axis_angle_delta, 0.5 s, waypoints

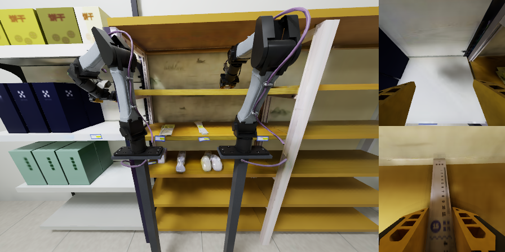R 345 -235 279, 81 0 -58, 0 -100 -1, 35. L 272 511 209, 83 0 -56, 1 -100 1, 93. Camera -445 -4 264, 95 2 -31, 1 -100 -2

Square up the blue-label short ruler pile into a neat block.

right position: -0.3 -0.1 1.4; rotation: -0.03 -1.00 -0.04 2.4; gripper: 0.0
left position: 0.0 0.0 0.0
